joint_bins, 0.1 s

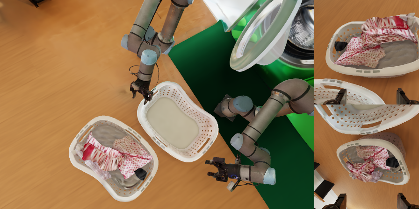R joints 269 -98 109 -138 -132 7, -526 -364 608, -44 68 -59, -51 -73 -46, 77. L joints -79 -111 125 -142 -83 -165, -429 164 518, -58 -25 -78, -7 96 -26, 76. Camera -602 61 1700, 18 0 -98, 58 -81 10

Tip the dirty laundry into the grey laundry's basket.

done
